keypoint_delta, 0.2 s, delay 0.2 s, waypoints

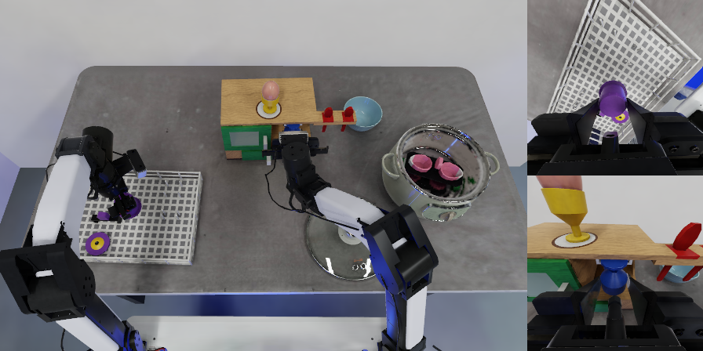R 83 785 532, -4 34 94, 100 -1 4, 44. L -341 800 339, 0 100 1, 52 1 -86, 50. Camera 915, 1 89 46, 100 -1 0

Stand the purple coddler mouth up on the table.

R500500519542500503454500499 L500500501477500535522501461
